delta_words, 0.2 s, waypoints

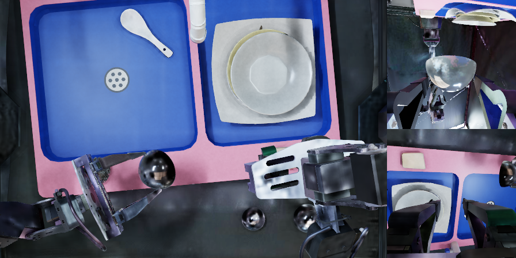R 124 565 -48, -21 98 -3, -96 -21 -17, 28. L -75 689 -84, 92 2 39, -39 3 92, 61. Camera 859, 1 100 -1, 100 -1 0

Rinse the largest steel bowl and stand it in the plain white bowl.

R left 3 down 3 near 1 ccw 1 close 1 L right 15 up 12 away 30 tipaway 4 tipright 6 close 6
